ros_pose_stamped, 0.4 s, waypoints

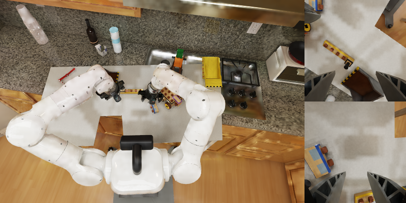R 424 -36 114, 0 31 -95, 1 95 31, 37. L 418 138 225, 33 -5 -94, -52 83 -22, 66. Camera -117 -39 1085, 48 -3 -88, -3 -100 2
right_pose: {position: {x: 0.4241, y: -0.0362, z: 0.1143}, orientation: {x: -0.006, y: -0.988, z: -0.155, w: 0.001}}
right_gripper: {position: 0.0371}
left_pose: {position: {x: 0.4182, y: 0.1375, z: 0.2249}, orientation: {x: -0.286, y: 0.943, z: -0.072, w: 0.154}}
left_gripper: {position: 0.0662}

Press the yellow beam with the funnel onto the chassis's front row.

right_pose: {position: {x: 0.4404, y: -0.0016, z: 0.1077}, orientation: {x: 0.217, y: -0.958, z: -0.182, w: -0.042}}
right_gripper: {position: 0.0380}
left_pose: {position: {x: 0.4183, y: 0.1378, z: 0.2247}, orientation: {x: -0.286, y: 0.943, z: -0.072, w: 0.154}}
left_gripper: {position: 0.0672}
